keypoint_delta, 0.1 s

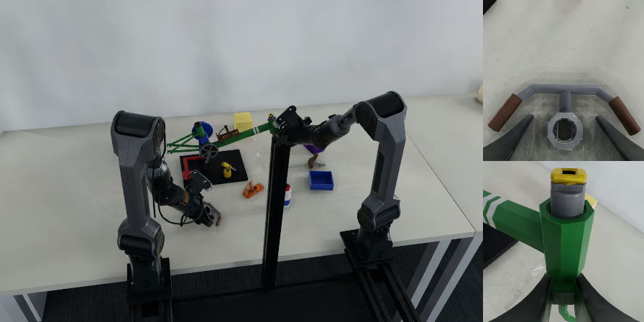R 134 871 1124, -48 53 69, 70 -25 67, 16. L -92 980 881, 44 82 37, 64 1 -77, 45. Camera 1000, 1 66 75, 100 -2 0

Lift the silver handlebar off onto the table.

R500500500511497510489504489 L498498499503501497497501503
